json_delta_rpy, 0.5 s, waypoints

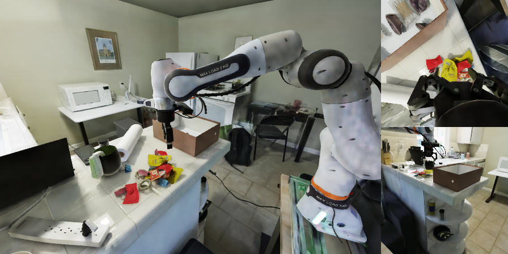R 638 224 118, -4 1 -100, -74 67 4, 87. Camera 262 676 471, 45 -79 -42, -86 -51 2

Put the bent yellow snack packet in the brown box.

{"arm": {"position": {"x": 16.7, "y": 13.1, "z": -5.8}, "rotation": {"roll": -0.4, "pitch": -2.1, "yaw": -1.1}}}
